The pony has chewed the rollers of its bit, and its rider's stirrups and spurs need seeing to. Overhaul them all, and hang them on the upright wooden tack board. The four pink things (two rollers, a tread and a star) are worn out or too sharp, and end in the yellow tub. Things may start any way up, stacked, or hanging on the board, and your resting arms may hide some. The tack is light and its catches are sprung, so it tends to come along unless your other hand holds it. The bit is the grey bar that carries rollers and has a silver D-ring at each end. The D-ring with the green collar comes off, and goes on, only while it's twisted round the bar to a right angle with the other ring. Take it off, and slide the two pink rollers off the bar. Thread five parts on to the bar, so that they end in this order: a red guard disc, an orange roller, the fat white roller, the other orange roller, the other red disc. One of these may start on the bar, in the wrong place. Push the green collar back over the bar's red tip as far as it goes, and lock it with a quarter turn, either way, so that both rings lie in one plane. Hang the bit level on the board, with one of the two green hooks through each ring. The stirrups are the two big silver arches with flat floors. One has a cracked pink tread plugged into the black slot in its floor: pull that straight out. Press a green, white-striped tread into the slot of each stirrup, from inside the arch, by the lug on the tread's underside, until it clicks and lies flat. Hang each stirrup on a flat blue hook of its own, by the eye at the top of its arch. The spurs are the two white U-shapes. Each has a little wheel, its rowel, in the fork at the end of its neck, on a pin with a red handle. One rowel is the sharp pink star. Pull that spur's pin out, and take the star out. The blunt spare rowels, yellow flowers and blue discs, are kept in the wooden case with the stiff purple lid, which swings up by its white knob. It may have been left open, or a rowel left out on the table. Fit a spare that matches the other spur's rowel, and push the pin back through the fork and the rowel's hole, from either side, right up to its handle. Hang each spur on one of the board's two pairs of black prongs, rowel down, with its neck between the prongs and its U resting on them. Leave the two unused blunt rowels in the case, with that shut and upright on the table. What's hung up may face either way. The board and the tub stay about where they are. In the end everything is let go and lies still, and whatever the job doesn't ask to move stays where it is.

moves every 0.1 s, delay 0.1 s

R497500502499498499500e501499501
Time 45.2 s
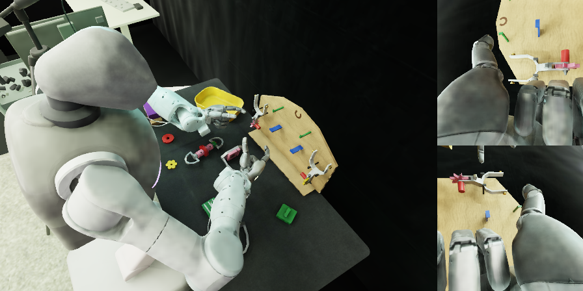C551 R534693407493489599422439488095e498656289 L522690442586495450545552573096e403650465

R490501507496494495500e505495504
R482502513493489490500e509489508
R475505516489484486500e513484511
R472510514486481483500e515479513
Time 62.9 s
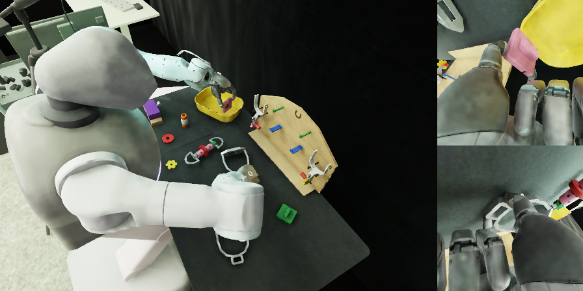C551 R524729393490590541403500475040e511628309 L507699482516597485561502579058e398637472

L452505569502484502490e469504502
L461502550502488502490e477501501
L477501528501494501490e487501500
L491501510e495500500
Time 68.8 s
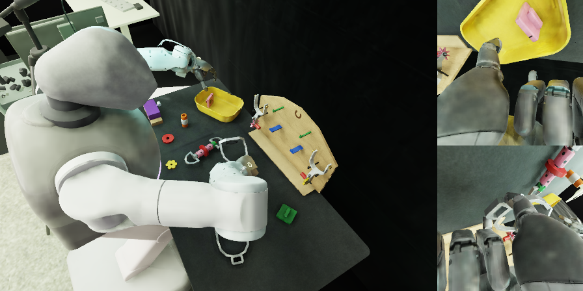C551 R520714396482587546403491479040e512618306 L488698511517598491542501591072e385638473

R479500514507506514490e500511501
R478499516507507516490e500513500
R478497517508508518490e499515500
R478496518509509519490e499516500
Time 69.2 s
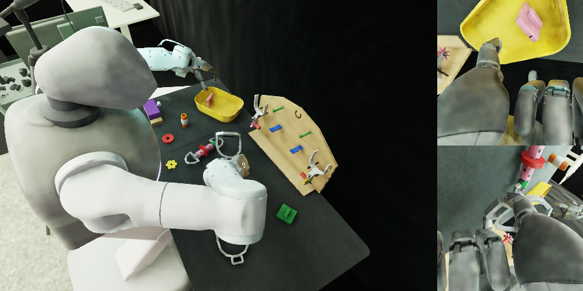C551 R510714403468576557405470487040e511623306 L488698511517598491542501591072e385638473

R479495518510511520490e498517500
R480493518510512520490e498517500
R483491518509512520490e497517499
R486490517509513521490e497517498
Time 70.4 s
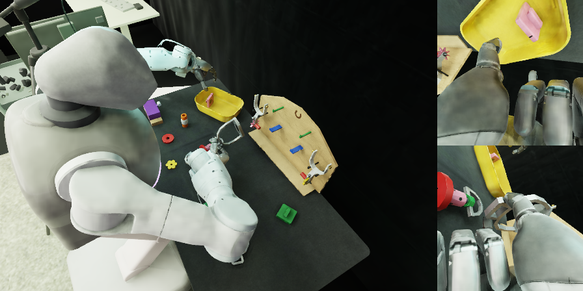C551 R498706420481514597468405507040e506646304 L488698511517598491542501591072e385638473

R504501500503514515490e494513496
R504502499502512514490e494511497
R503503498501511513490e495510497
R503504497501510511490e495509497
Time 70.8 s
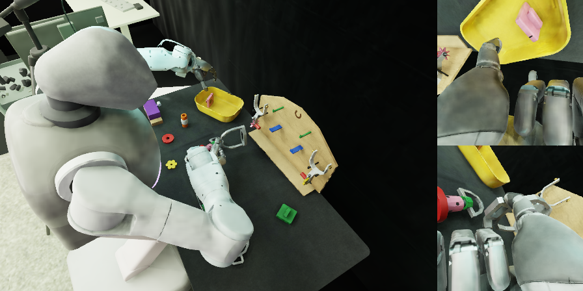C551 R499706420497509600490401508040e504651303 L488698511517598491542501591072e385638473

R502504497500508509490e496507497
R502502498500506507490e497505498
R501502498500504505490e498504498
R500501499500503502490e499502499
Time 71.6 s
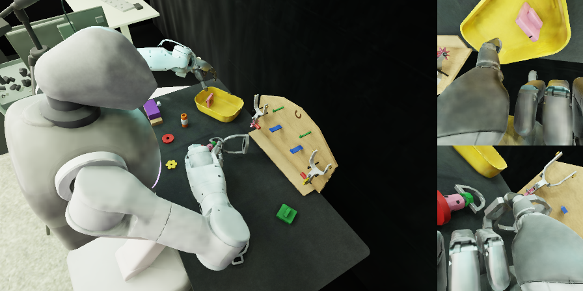C551 R500709419511510599508401509040e502655302 L488698511517598491542501591072e385638473

hold
R501497502502501502490e500500500
R505493507504504506490e498503502
R510489514506508511490e496508504
R515484519510512517490e494512506
R520479520513515522490e492514506
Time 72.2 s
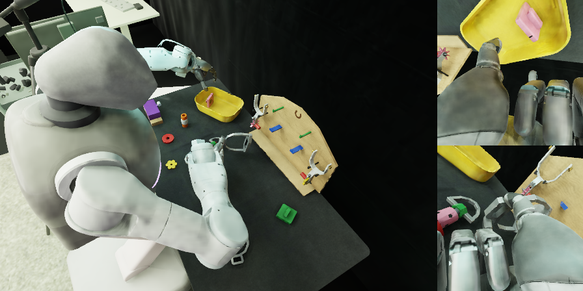C551 R504705423520504598521402500040e501657303 L488698511517598491542501591072e385638473

R526477519514518526490e490516507
R532477517516521529490e488518508
R537478512518522532490e486519508
R540482505518523533490e485519506
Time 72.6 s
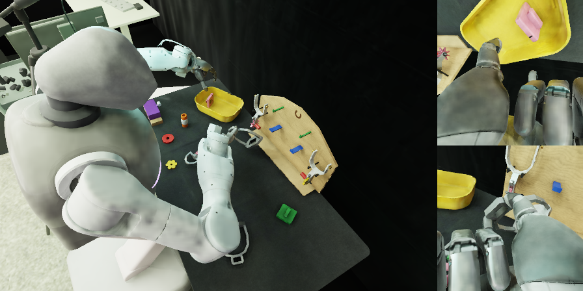C551 R517695431548496588554423467040e496664306 L488698511517598491542501591072e385638473

R542487498518524533490e484518506
R542494492517523533490e484517505
R540500487516521531490e485515504
R535504485515519528490e486513503
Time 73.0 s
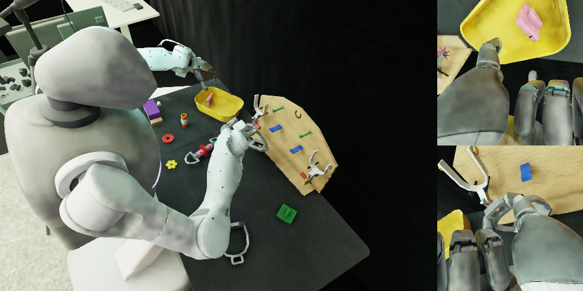C551 R535690429576507565564468430040e489672309 L488698511517598491542501591072e385638473

R528506485512516523490e488511503
R520506487509512517490e491508502
R511505492505507510490e495504501
R503502498502502503490e498502500
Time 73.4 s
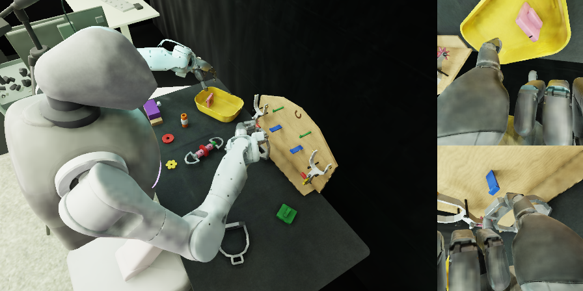C551 R546693423584523550552499414040e485676310 L488698511517598491542501591072e385638473

hold
hold
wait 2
R501500501
R503500502
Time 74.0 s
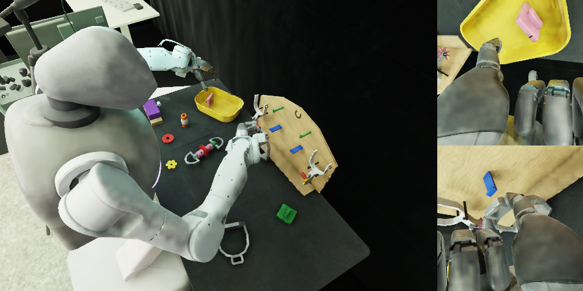C551 R547693422584524549551501414040e484676310 L488698511517598491542501591072e385638473

R503499502
R503499502
R503500502
R503499503e508493500
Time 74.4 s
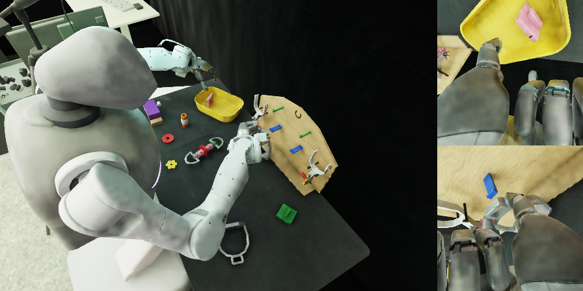C551 R548693423584524549551501414040e485676311 L488698511517598491542501591072e385638473

R503499503e509492499
R503499500
R502500501
R503500502
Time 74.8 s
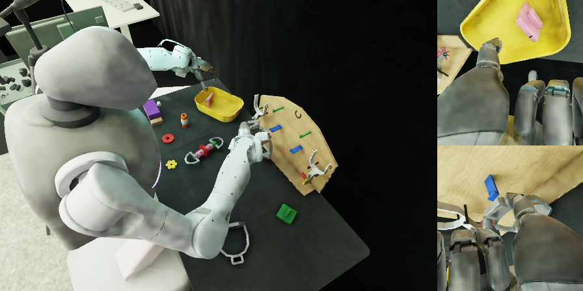C551 R549693424584524550551501414040e487674311 L488698511517598491542501591072e385638473

R502500503
R502500503
R503500502
R503500502e507494500
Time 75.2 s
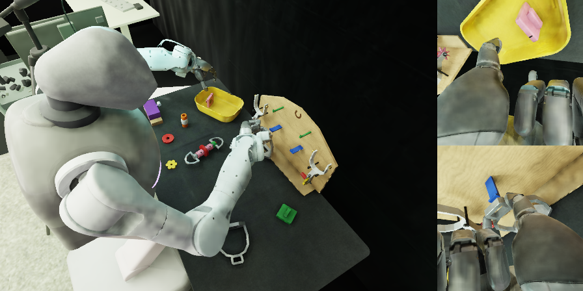C551 R551693425584524549551501414040e488673312 L488698511517598491542501591072e385638473

R503500503e507493500
R503499501
R502499501
R502500502
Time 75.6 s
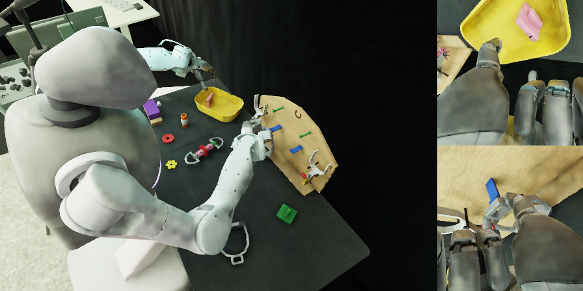C551 R552693425584524549551501414040e490671312 L488698511517598491542501591072e385638473

R502500502
R503500502499499500490
R503499502
R503499503
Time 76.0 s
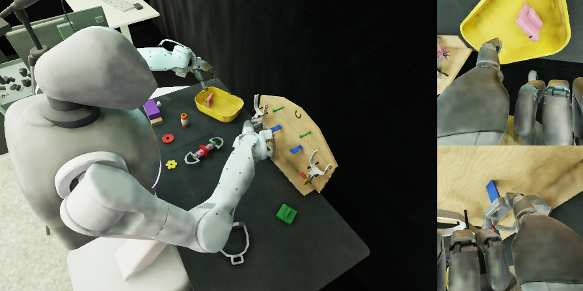C551 R553693426583524550551500414040e490671314 L488698511517598491542501591072e385638473

R503500503
hold
R501500501
R502500502
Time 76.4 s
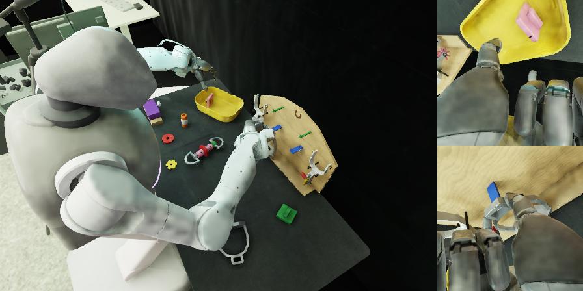C551 R554693427583524550551500414040e491670315 L488698511517598491542501591072e385638473

R503500502e505495501
R503499502e505494501
R504499501
R503500502
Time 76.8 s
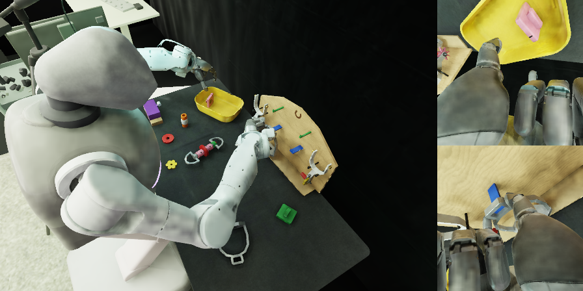C551 R555693428583524550551500414040e492669315 L488698511517598491542501591072e385638473

R503500503
R502499502
R502500501
R503500502
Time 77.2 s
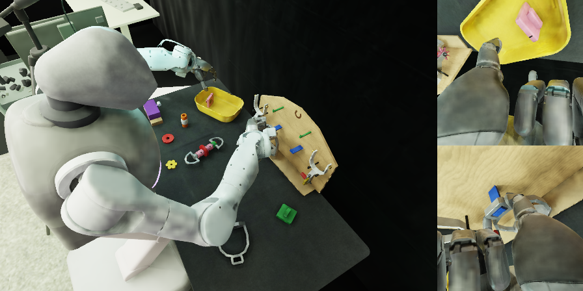C551 R556693428583524550551500414040e493668317 L488698511517598491542501591072e385638473

R503500502
R502500502
R503500502
R503500503
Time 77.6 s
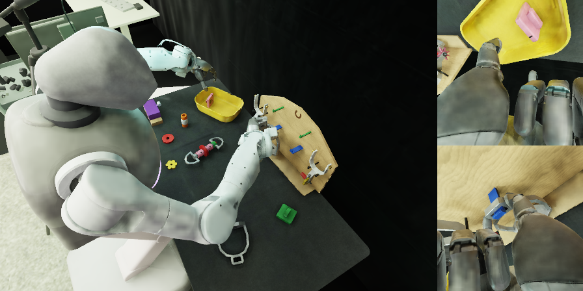C551 R558693429583524550551500414040e493668318 L488698511517598491542501591072e385638473

R502500502
R501501501
R502502501
R502502502
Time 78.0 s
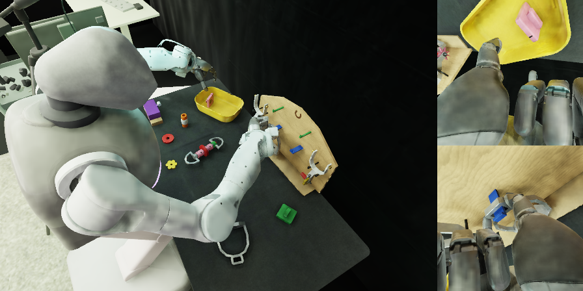C551 R559694430583524550551500414040e493667319 L488698511517598491542501591072e385638473

R502502502
R501502501
hold
hold
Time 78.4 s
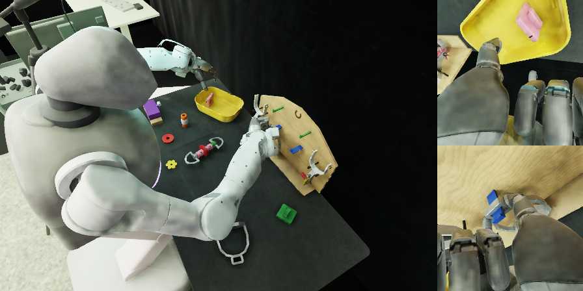C551 R560695430583524550551500414040e493667320 L488698511517598491542501591072e385638473

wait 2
R500500501500500500524
R500500501500500500524
R500500500500500500518
hold
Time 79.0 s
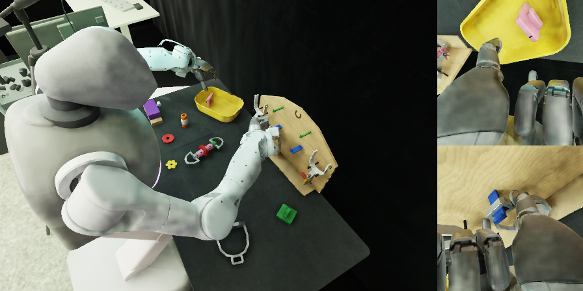C551 R559694430583524550551500414056e493667320 L488698511517598491542501591072e385638473

hold
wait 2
R495499497
R491497494
R491496493
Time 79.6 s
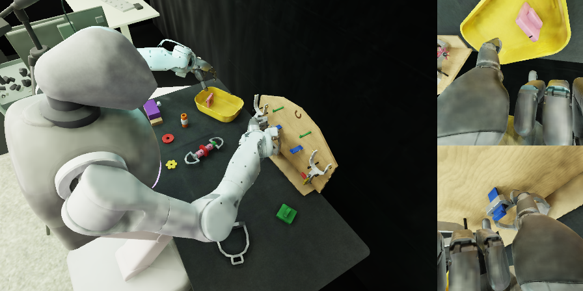C551 R558694430583524550552500414057e493668319 L488698511517598491542501591072e385638473

R491496494
R492495494
R492493494
R488481488500501500521
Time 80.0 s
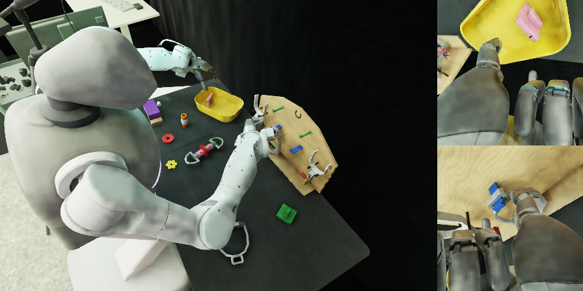C551 R554692427583524550552500414057e492669313 L488698511517598491542501591072e385638473

R484470481500501500521
R484467479500500500510
R484467479e506491473
R491482488e505492484
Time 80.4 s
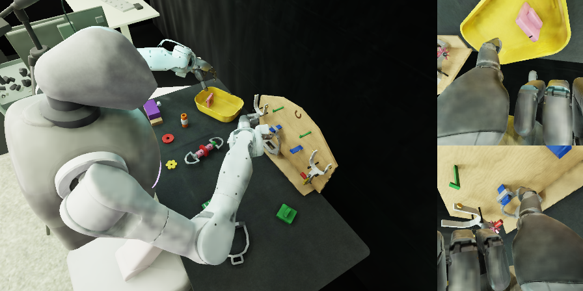C551 R546679419583524550551500414077e492669305 L488698511517598491542501591072e385638473

R499496496
hold
hold
hold
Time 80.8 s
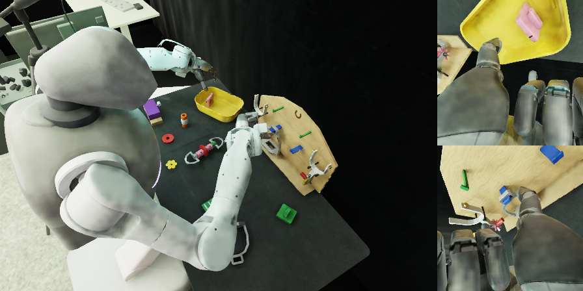C551 R545676417583524550551500414078e493667300 L488698511517598491542501591072e385638473

R499506495e498501495
R496522482500502500500e494502481
R489540464499504500500e488502463
R479554449497504500500e482498449
R467560437496502500500e478490440
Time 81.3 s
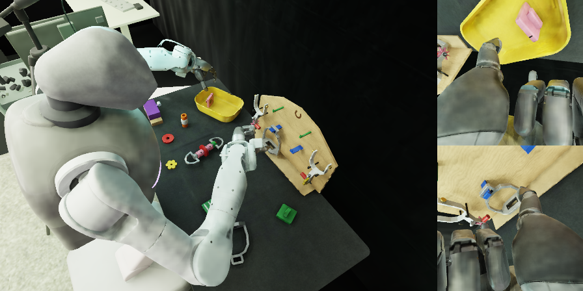C551 R541689406585524546548499412078e489667289 L488698511517598491542501591072e385638473

R453558429496500500500e476479436
R441550426497498501500e476468438
R432538428497496503500e479458446
R429525433498495504500e485452456
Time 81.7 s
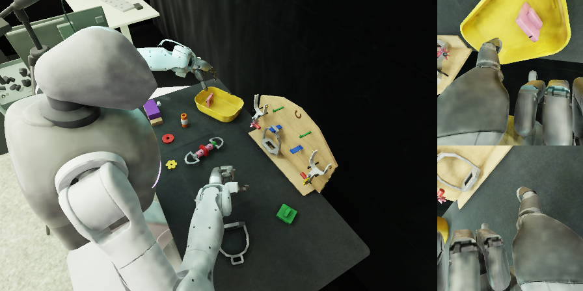C551 R518711376584527546549496413078e479657264 L488698511517598491542501591072e385638473

R433512443499495504500e491452468
R442502454500495505500e496456479
R456496467500495505500e499465488
R475496481500497502500e500479494
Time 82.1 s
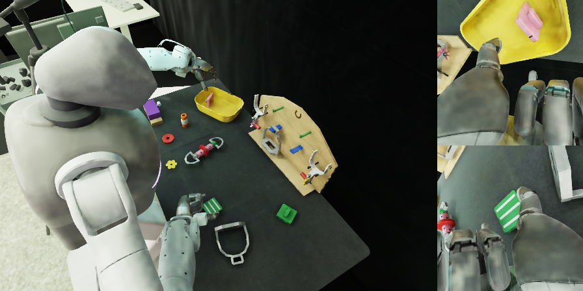C551 R491716353578534553556499417078e475639251 L488698511517598491542501591072e385638473

R491499494e500493498
R498500499
hold
hold
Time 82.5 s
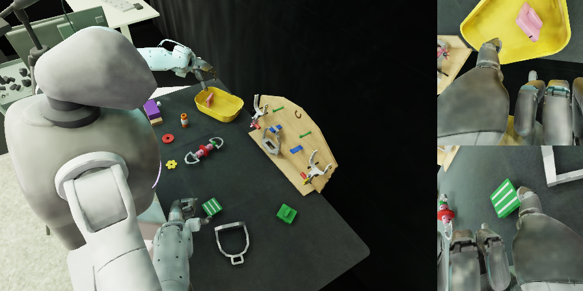C551 R486715350577534554557500418078e475634249 L488698511517598491542501591072e385638473

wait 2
R501505501
R502510502
R502512502
R502512502
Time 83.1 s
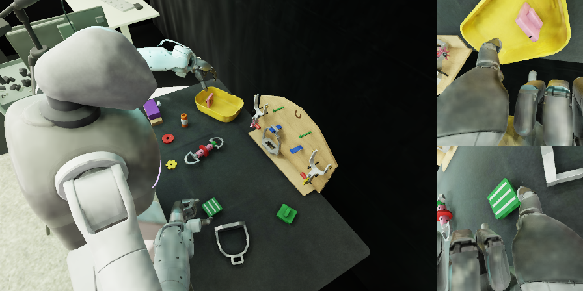C551 R487718351577534554557500418078e475637250 L488698511517598491542501591072e385638473

R502511502
R502511502
R504508504
R506505506
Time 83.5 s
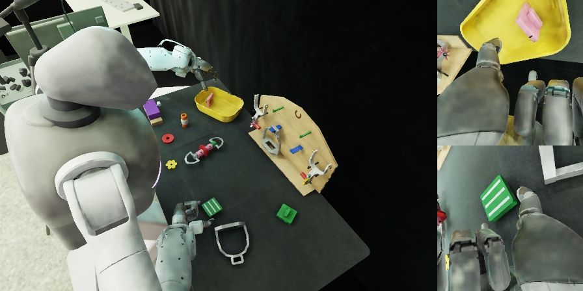C551 R488722351577534554557500418078e474641251 L488698511517598491542501591072e385638473

R507504505
R506503504
R503502502500500501460
R500501500500500501460
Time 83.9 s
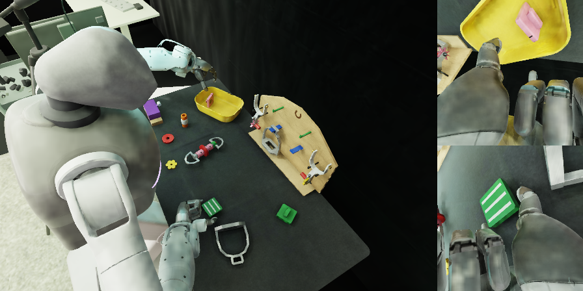C551 R491724353577534554557500418067e474643252 L488698511517598491542501591072e385638473

R500500500500500500460
R500500500500500500460
R500500500500500500460
R500495500
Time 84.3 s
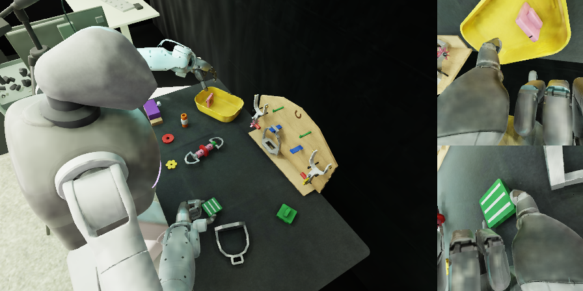C551 R491724353577534554557500418057e474643252 L488698511517598491542501591072e385638473

R500491500
R500489500
R500489500
R501479499
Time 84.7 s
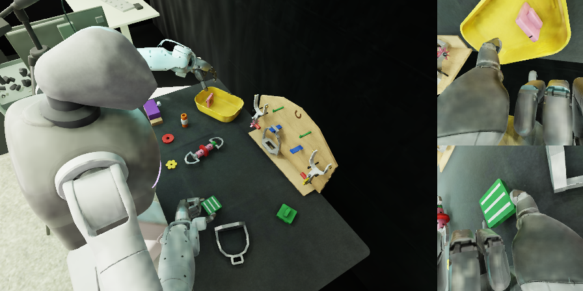C551 R491720354577534554558500418057e475640251 L488698511517598491542501591072e385638473

R501469499
R501482499
R501497500
hold
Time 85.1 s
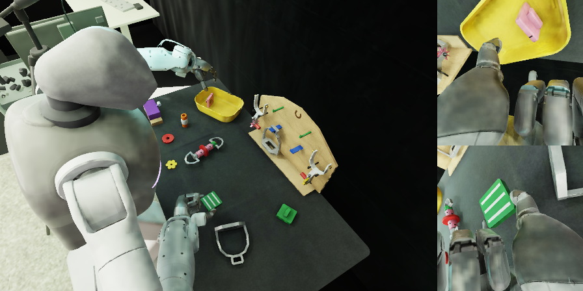C551 R491712353577534554558500418057e476634250 L488698511517598491542501591072e385638473

hold
R502501502e500503500
R509502508500500498490e499511502
R518504517501500496490e498522505
R527506526502500495490e498532509
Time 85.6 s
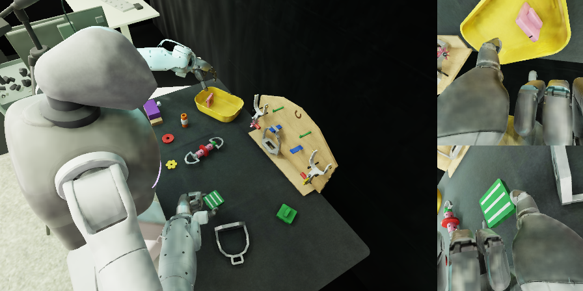C551 R494712356578532554557499418057e476638251 L488698511517598491542501591072e385638473

R535505533502500494490e497539515
R542503539502501494490e497545521
R547501543502502494490e497548528
R551498545502503494490e497549536
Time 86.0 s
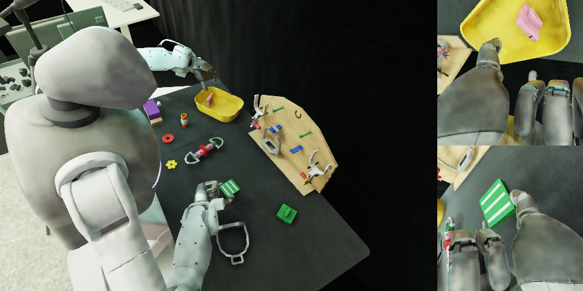C551 R508715368580525554556496418057e475652256 L488698511517598491542501591072e385638473

R551496546501504496490e497547544
R548495546501505499490e498543550
R544494545501505501490e498537555
R537495544500503503490e497531559
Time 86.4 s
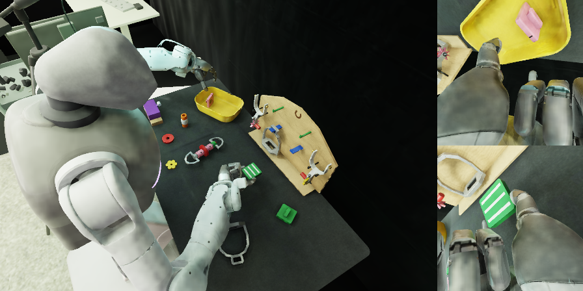C551 R533714390585520548550494414057e473674278 L488698511517598491542501591072e385638473

R528497544500502505490e496524559
R518499543500501506490e496516558
R509500541500500507490e495510553
R502500537500499507490e495505547
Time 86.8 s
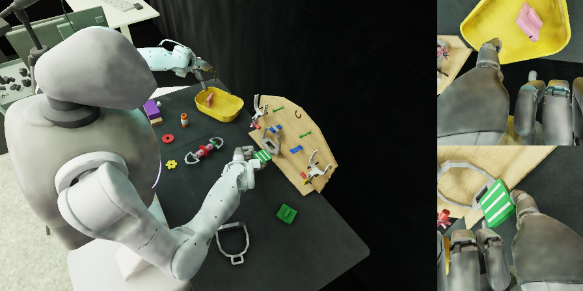C551 R545713408585527545548497412057e472683303 L488698511517598491542501591072e385638473

R498500531499498506490e495502538
R496500524499498505490e497500528
R497500514500498503490e498499516
R499500505e499500505
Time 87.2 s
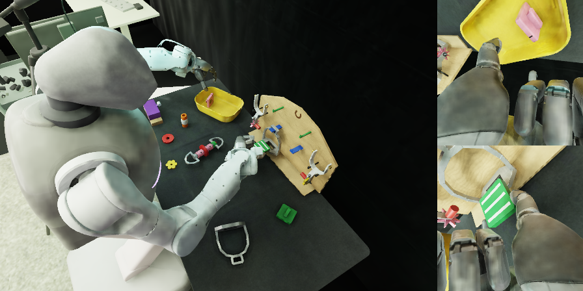C551 R544713420581534547550501413057e470685318 L488698511517598491542501591072e385638473

hold
hold
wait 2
R504501503
R510502506501500499490
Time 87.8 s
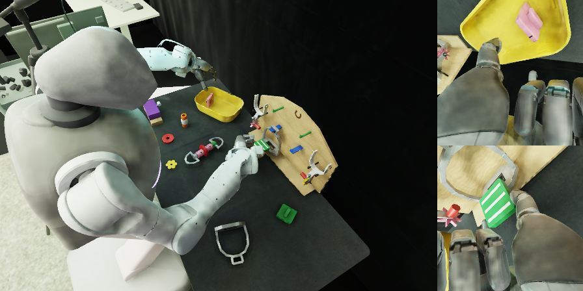C551 R544714421581535548550501414057e471684319 L488698511517598491542501591072e385638473

R512501507502499499490
R511501507
R506500504e511494499
R506500504e512493499
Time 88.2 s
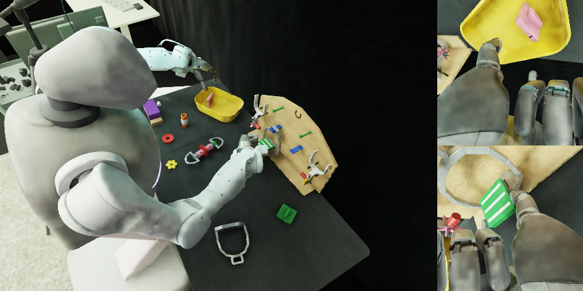C551 R549714424581534549551502414057e475682322 L488698511517598491542501591072e385638473

R510501504501500500490
R507500504
R506500504
R507500505
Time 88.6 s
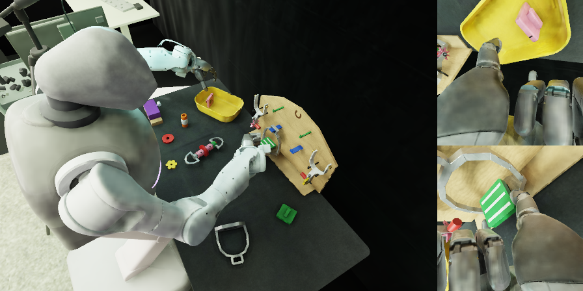C551 R552715425581533549551503414057e478679323 L488698511517598491542501591072e385638473

R506500505
R503500503
R504500502e507495500
R505501503e509493501
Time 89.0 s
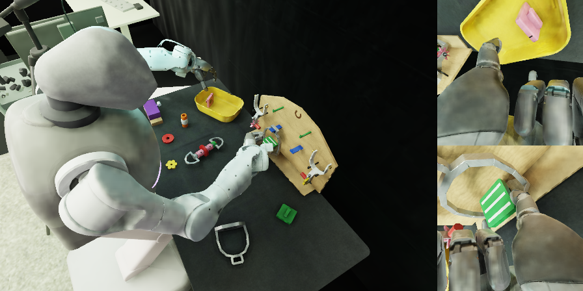C551 R554715427580533549552503414057e480677326 L488698511517598491542501591072e385638473

R506500503
R505500503
R503500502
R501501501
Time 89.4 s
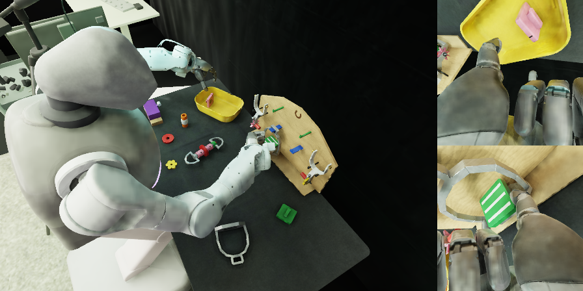C551 R556715428581533549551503414057e483675327 L488698511517598491542501591072e385638473

R501503501
R501503502
R501502502
R501503501
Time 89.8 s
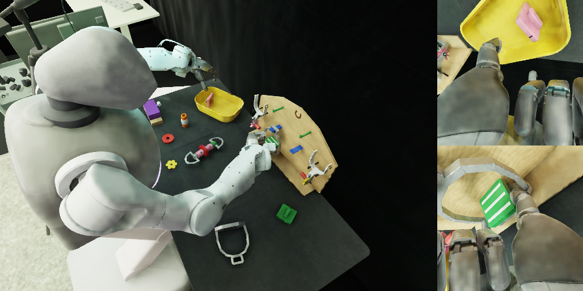C551 R557716428581533549551503414057e483674328 L488698511517598491542501591072e385638473

R500504500
R499503500e505497498
R500503500e505497498
R501504499
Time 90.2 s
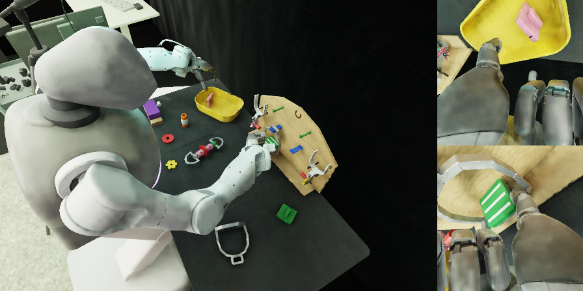C551 R557717429580533550552503414057e484674328 L488698511517598491542501591072e385638473

R500505500
R500505500
R500503500
R499503500
